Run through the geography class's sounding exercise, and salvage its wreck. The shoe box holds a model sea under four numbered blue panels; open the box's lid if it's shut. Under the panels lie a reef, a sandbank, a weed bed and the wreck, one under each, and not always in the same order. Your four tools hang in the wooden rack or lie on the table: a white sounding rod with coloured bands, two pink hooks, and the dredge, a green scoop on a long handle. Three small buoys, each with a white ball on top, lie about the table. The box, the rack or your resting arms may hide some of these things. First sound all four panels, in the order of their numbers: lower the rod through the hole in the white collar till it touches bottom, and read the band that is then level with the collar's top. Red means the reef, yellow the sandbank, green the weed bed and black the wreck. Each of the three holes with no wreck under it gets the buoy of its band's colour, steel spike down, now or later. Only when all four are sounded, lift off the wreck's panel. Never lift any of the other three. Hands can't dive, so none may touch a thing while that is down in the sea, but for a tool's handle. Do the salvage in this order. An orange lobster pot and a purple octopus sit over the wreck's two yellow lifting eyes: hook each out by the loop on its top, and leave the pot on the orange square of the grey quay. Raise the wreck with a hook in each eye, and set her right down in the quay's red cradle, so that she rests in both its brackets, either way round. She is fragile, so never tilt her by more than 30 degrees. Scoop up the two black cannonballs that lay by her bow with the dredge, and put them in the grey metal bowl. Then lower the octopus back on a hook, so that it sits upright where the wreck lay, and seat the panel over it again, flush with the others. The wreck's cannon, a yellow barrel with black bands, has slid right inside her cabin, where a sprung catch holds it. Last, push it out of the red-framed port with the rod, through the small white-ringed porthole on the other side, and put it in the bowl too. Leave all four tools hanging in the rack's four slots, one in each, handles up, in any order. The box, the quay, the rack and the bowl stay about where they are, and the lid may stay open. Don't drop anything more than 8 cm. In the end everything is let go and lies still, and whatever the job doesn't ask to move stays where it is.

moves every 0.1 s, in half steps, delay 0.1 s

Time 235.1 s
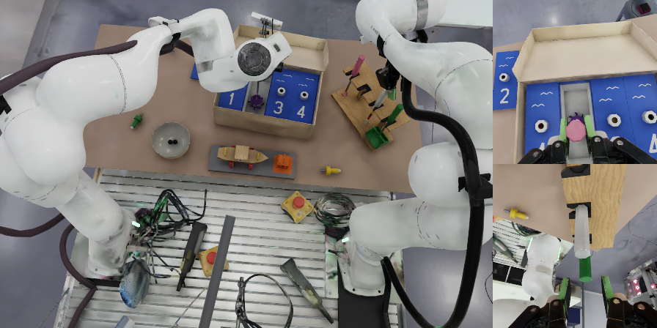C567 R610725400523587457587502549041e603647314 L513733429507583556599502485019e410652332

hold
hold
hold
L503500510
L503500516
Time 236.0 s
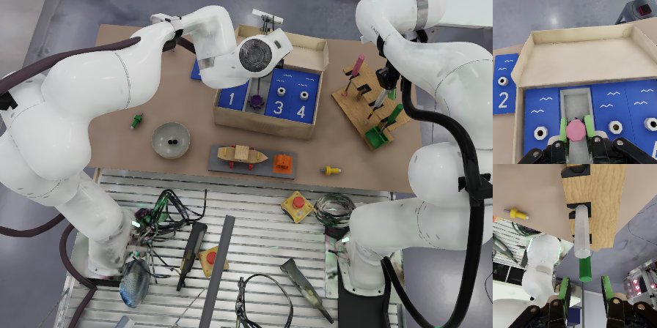C567 R610725400523587457587502549041e603647314 L514733433507583556599502485019e411652335

L503488514
L502474506
L502466502
L498468498
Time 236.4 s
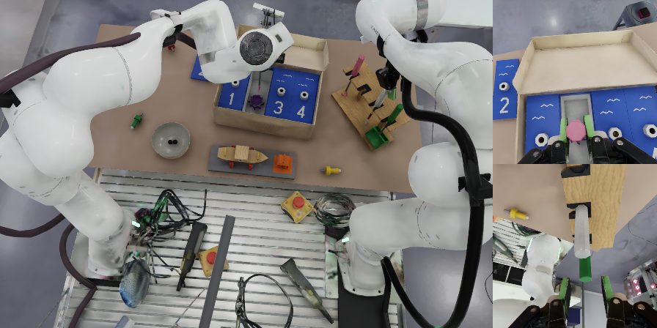C567 R610725400523587457587502549041e603647314 L514729435507582556599501485019e412652335

L500454498
L500434498
L500420496
L500424496
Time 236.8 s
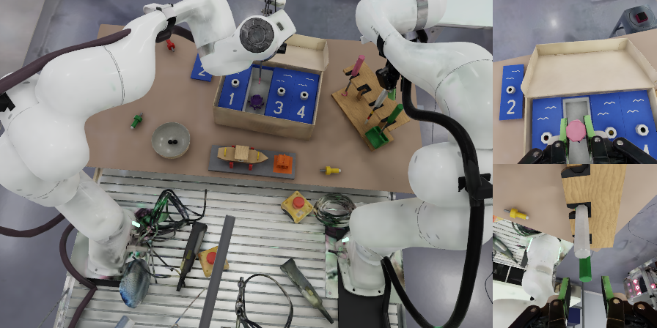C567 R610725400523587457587502549041e603647314 L514716435507582556599501485019e410652333

L500460498
L500490498
L502508498
L502502498
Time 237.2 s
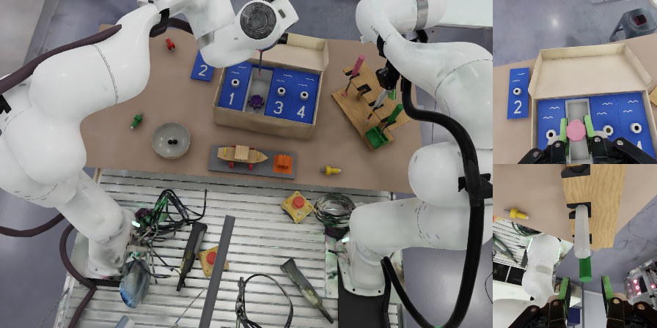C567 R610725400523587457587502549041e603647314 L514711435507583556599502485019e410652332

hold
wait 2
R528468493500508500500
R553436487500516500500
R569412482500520502500
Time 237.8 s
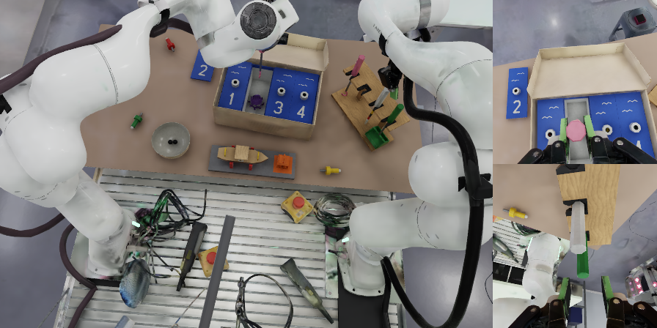C567 R616719399520587455590502544041e603647313 L514711435507583556599502485019e410652332

R561418483500520502500
R557426485498520500500
R561424487498520500500
R561420487498520500500
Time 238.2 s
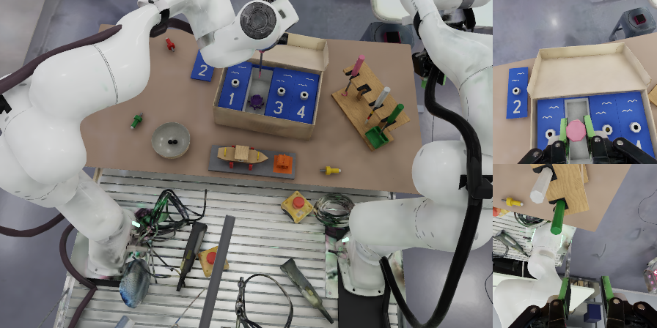C567 R629703396513587453595502530041e605647313 L514711435507583556599502485019e410652332

R559420487500520500500
R536452492500510500500
R510486497
R494506500
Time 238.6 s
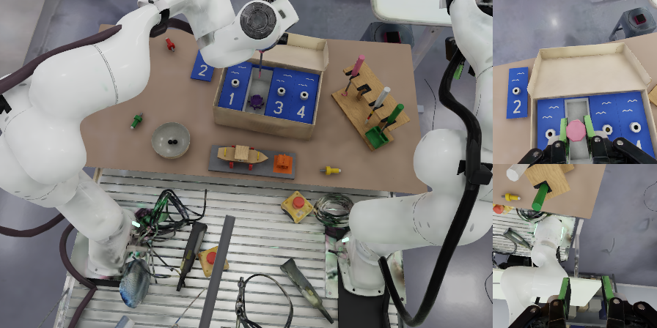C567 R637692394509587452598502522041e606647316 L514711435507583556599502485019e410652332

hold
hold
hold
hold
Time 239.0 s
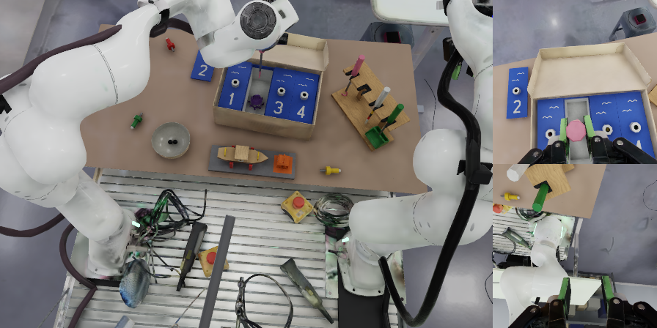C567 R636692394509587452598502522041e605647316 L514711435507583556599502485019e410652333

hold
L508500500500504500490e502500504
L530500498498510500490e511504511
L562498495494520498490e525508525
L590498495492530498490e540512538
L610496492492538498490e550518543
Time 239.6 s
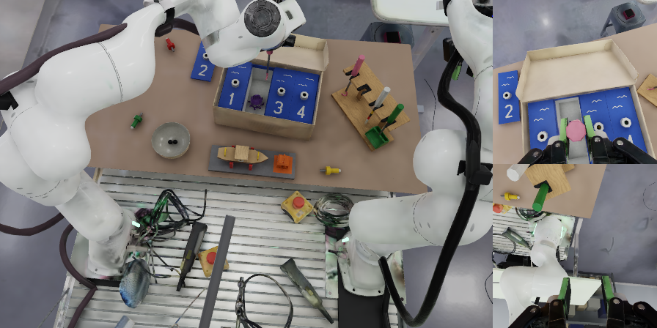C567 R636693394509587452598502522041e605647316 L525711433515584552596501471019e414653336

L623496486492542500490e560524545
L635496479494546500490e570530542
L639498475496548498490e576536538
L637500469500548498490e576540530
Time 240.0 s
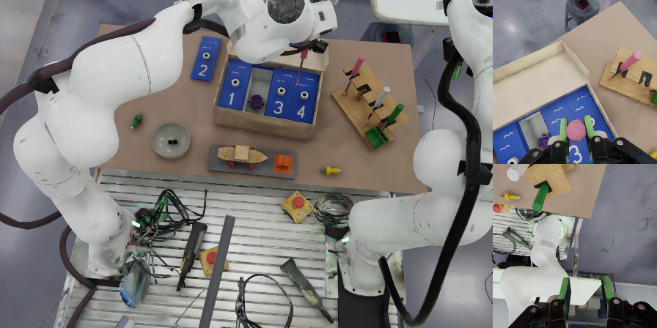C567 R636693394509587452598502522041e605647316 L552711428531586540581499441019e426659344

L630502465504546498490e575542524
L624502461506544496490e573544516
L608502460506540496490e565542509
L586502465506532498490e554536505
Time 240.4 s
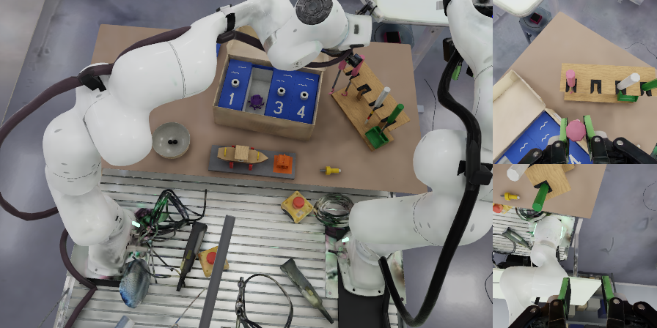C567 R636693394509587452598502522041e605647316 L577711420545584531557499418019e439666347

L565502471506524498490e542530502
L539502484504514500490e526520501
L514502497e512508499
hold
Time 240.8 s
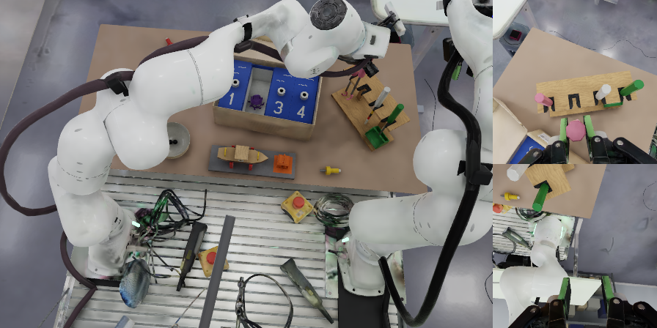C567 R636693394509587452598502522041e605647316 L586712416549583527547501412019e445670348

hold
hold
hold
hold
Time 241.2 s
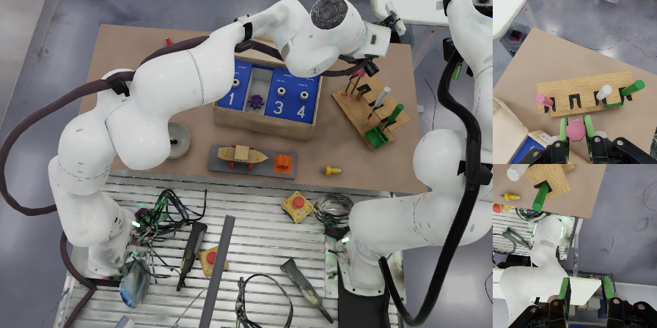C567 R636693394509587452598502522041e605647316 L586712416549583527547502412019e446670348

L502530500
L502560500
L504556500
L502548500
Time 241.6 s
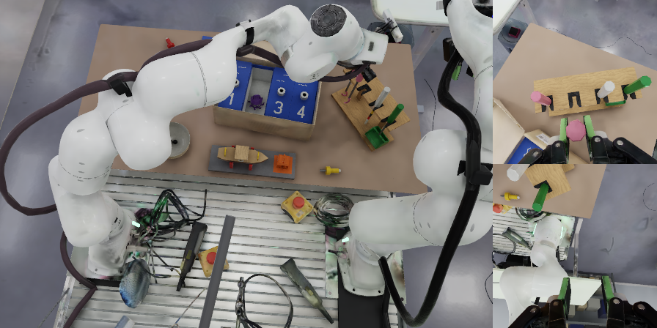C567 R636693394509587452598502522041e605647316 L586721416548583527547501412019e446671348

L498540500
L498550500
L502530500
L500520500
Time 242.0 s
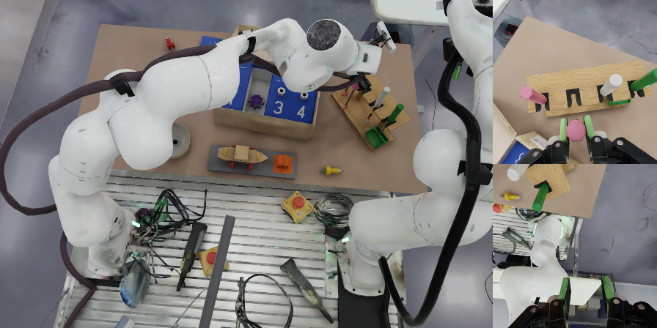C567 R636693394509587452598502522041e605647316 L586729416549583527547501412019e447671348

L500520500
L500526500
L502520500
L500514500
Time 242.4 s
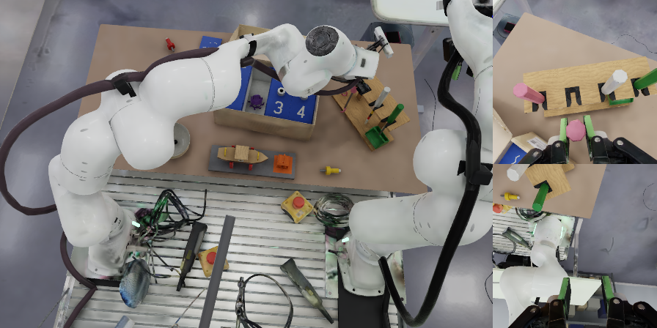C567 R636693394509587452598502522041e605647316 L586733416548583527547501412019e447672349

L500514500
L500516500
L502516500
L502512500
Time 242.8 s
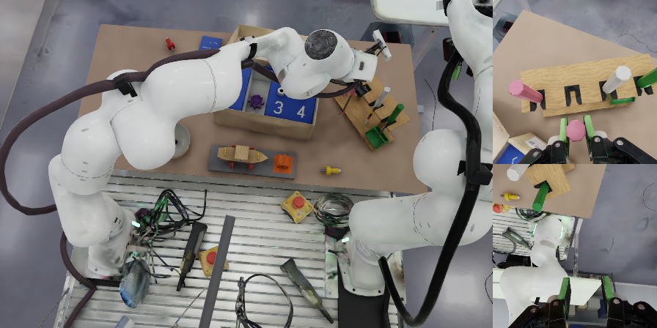C567 R636693394509587452598502522041e605647316 L586736416548583527547501412019e448672349

L502506500
hold
hold
hold
L510502505500498498490
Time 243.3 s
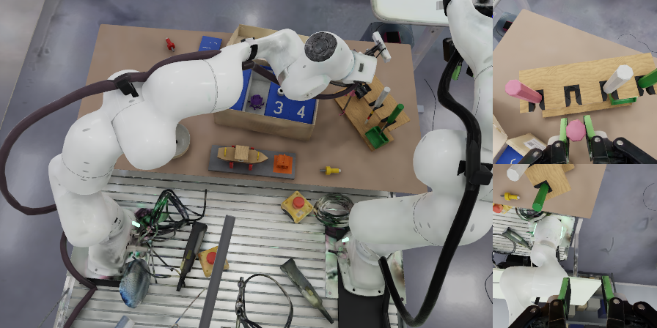C567 R636693394509587452598502522041e605647316 L586737416549583527547502412019e449673349

L523502515
L531502518
L531502516
L523500513
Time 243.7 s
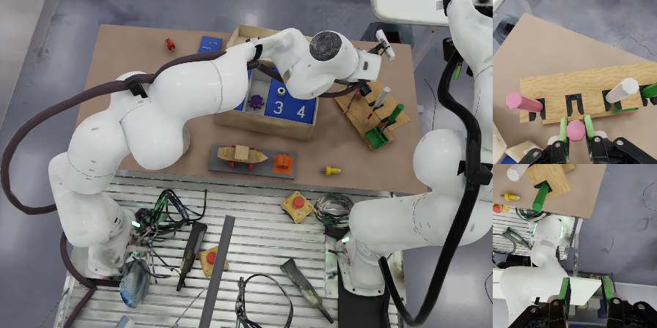C567 R636693394509587452598502522041e605647316 L591737419549582528548501412019e452677351

L521500511
L521502511
L521500511
L512500507
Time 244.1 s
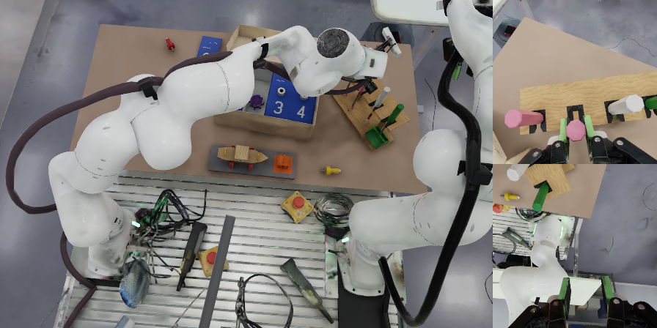C567 R636693394509587452598502522041e605647316 L595737421549583528548501412019e455681352

L512500507
L512502507
L516502507
L510502505
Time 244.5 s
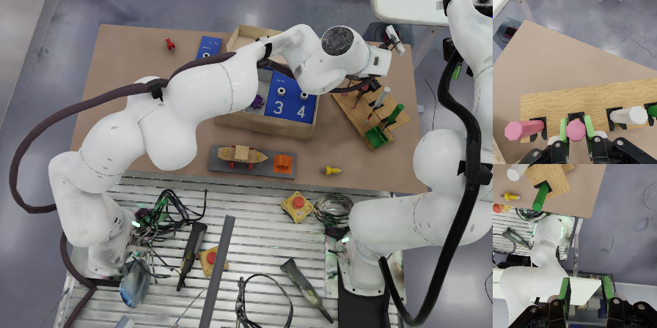C567 R636693394509587452598502522041e605647316 L597738422549583528548501412019e457684353

L504502502
L500506500
L500510500
L502512500
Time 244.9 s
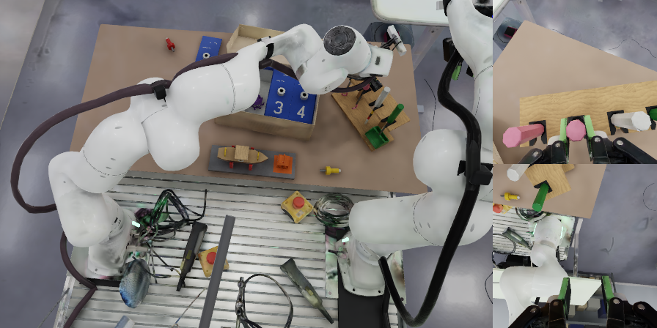C567 R636693394509587452598502522041e605647316 L598739422549583528548502412019e458686354

L502506500
hold
hold
hold
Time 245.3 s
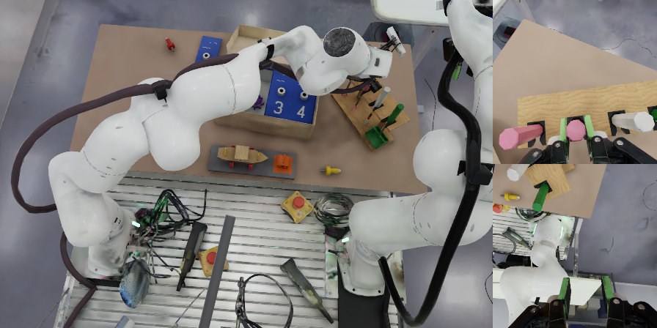C567 R636693394509587452598502522041e605647316 L598739422549583528548501412019e458686354

hold
hold
hold
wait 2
L500500500500500498522
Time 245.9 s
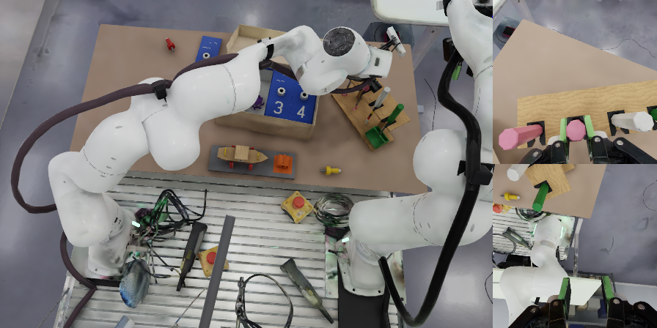C567 R636693394509587452598502522041e605647316 L598739422549583528548501412019e458686354

L500500500500500498522
L498502500500500500522
L500502500500500500512
hold
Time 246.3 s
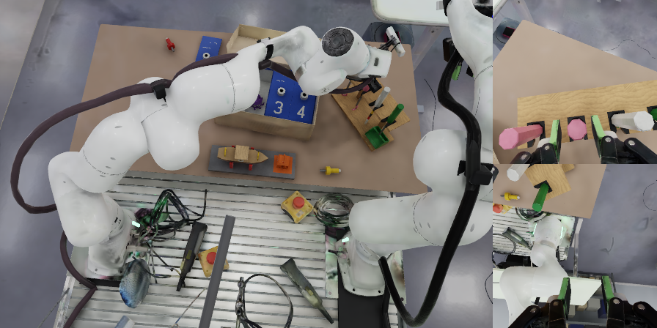C567 R636693394509587452598502522041e605647316 L598740422549582528548501412041e458686354

hold
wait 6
L488482495
L477464487
L469452482
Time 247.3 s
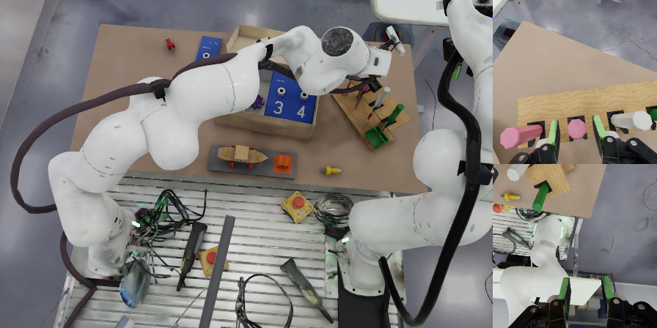C567 R636693394509587452598502522041e605647316 L596736422550582528548501412040e456683353

L469456482
L473462483
L471460483
L481476487
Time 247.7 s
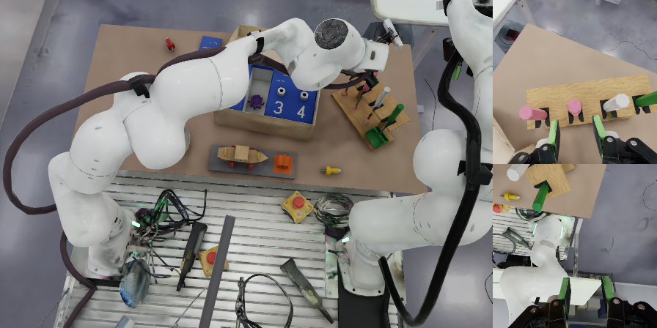C567 R636693394509587452598502522041e605647316 L591727419550582528548500412040e451677351

L492496494
L502508500
hold
L498496500
